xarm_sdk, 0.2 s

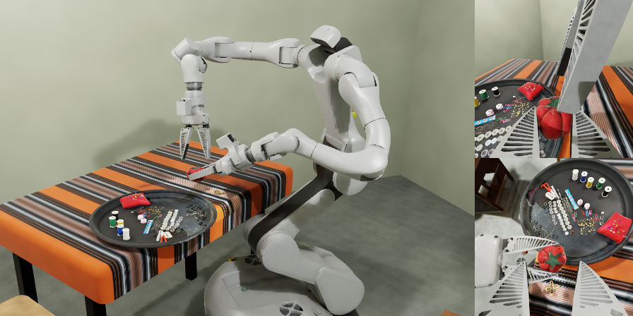R 507 -32 189, 9 27 -96, 69 -71 -14, 94. L 509 -13 125, 62 -64 -45, -72 -70 0, 63. Camera 985 1677 826, -33 -88 -34, -94 35 0
right.set_servo_cartesian([507.1, -32.4, 189.1, -171.7, -14.6, 42.1])
right.set_gripper_position(663)
left.set_servo_cartesian([508.7, -13.3, 125.4, 179.4, -63.1, -45.3])
left.set_gripper_position(449)

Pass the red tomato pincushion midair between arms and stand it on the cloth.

right.set_servo_cartesian([507.4, -28.8, 173.1, -171.7, -14.6, 42.1])
right.set_gripper_position(668)
left.set_servo_cartesian([508.6, -13.5, 125.3, 179.4, -63.1, -45.3])
left.set_gripper_position(422)
